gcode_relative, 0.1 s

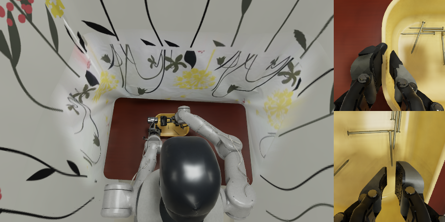R 487 -15 35, 16 19 -97, 98 4 18, 11. L 443 125 50, 74 2 -68, 0 -100 -3, 3. Camera 63 53 1332, 36 -1 -93, 0 -100 1

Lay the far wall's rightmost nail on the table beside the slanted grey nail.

T1 G91 G1 X0.3 Y0.2 Z-0.5 A0.0 B0.0 C0.0 S10.0
T2 G91 G1 X0.0 Y0.0 Z0.0 A0.0 B0.0 C0.0 S0.0
